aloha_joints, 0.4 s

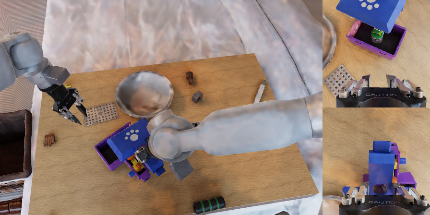R joints -129 -66 91 118 -32 21 -45, 397 45 218, 28 26 -92, -60 80 4, 42. L joints 120 51 -61 -75 -49 -17 65, 511 259 224, -13 -28 -95, -91 42 0, 33. Camera 86 -6 977, 53 0 -85, 0 -100 0
[2.087, 0.894, -1.068, -1.309, -0.851, -0.296, 1.139, 0.33, -2.248, -1.145, 1.591, 2.065, -0.557, 0.372, -0.787, 0.42]

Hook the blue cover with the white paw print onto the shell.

[2.086, 0.896, -1.065, -1.309, -0.853, -0.297, 1.138, 0.33, -2.252, -1.292, 1.628, 1.931, -0.461, 0.449, -0.808, 0.27]
